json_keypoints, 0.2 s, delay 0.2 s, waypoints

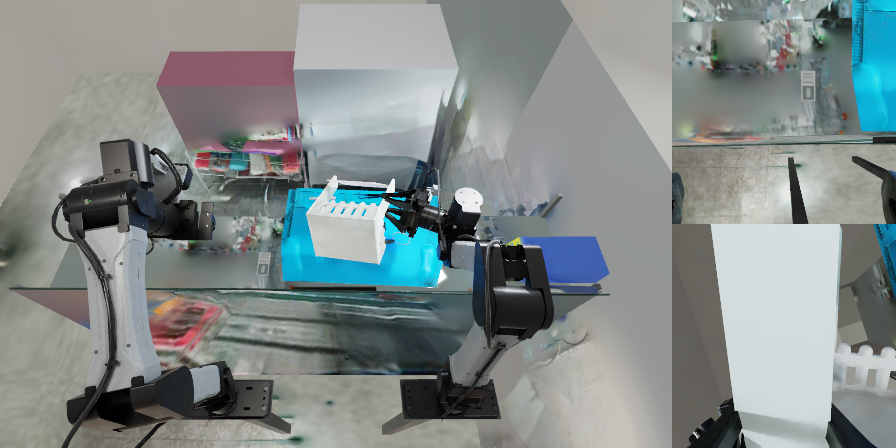R 400 -118 184, 40 91 -3, -29 10 -95, 38. L 269 289 303, 47 0 -88, -2 -100 -1, 98. Camera -104 0 886, 54 0 -84, 0 -100 0
{"right": {"points": [351.4, -227.3, 187.0, 408.4, -120.5, 211.5, 391.4, -114.6, 156.2]}, "left": {"points": [213.4, 288.6, 409.2, 268.2, 229.6, 302.4, 270.3, 347.8, 303.6]}}

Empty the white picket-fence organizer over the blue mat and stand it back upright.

{"right": {"points": [377.2, -193.5, 169.1, 418.3, -80.3, 169.5, 409.1, -78.6, 151.8]}, "left": {"points": [213.3, 288.6, 409.3, 268.3, 229.6, 302.5, 270.3, 347.8, 303.7]}}
